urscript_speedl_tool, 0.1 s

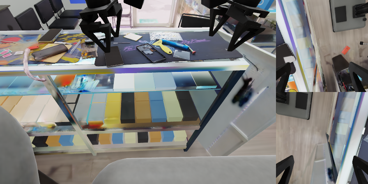R 242 183 380, -17 99 -3, -20 0 98, 89. L -76 183 373, 17 98 -2, -15 0 -99, 89. Base. Camera 356, 0 73 68, 100 0 0

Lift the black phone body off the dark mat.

speedl(in_tool([0.000, 0.000, 0.000, 0.00, 0.00, 0.00]), a=5) # right
rq_move(3) # right
speedl(in_tool([0.000, 0.000, 0.000, 0.00, 0.00, 0.00]), a=5) # left
rq_move(4) # left
set_base([0.045, 0.021, 0.00])
